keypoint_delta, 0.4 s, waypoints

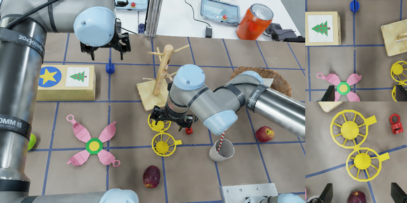R 164 750 337, 0 100 -2, 98 -1 -21, 87. L -71 568 489, 4 100 5, 99 -5 10, 88. Camera 954, 12 86 50, 99 -14 0

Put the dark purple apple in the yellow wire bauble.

R460582328498500513503501497
